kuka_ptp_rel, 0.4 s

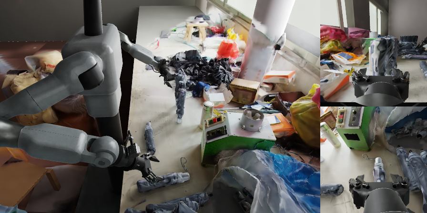R joints 44 -55 -108 131 53 -29 -16, 264 -342 115, 64 27 -72, 18 -96 -21, 86. L joints 61 -21 -2 -74 -61 -30 65, 411 307 151, 40 -90 -15, -91 -41 0, 83. Camera 227 -899 864, 5 81 -59, 100 -5 1

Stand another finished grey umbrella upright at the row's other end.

R: PTP_REL {A1 -3.02, A2 5.72, A3 0.50, A4 -1.94, A5 7.16, A6 0.60, A7 2.59}
R: GRIP(84.5)
L: PTP_REL {A1 4.33, A2 1.88, A3 -4.29, A4 4.36, A5 -4.76, A6 -2.40, A7 7.20}
L: GRIP(83.7)
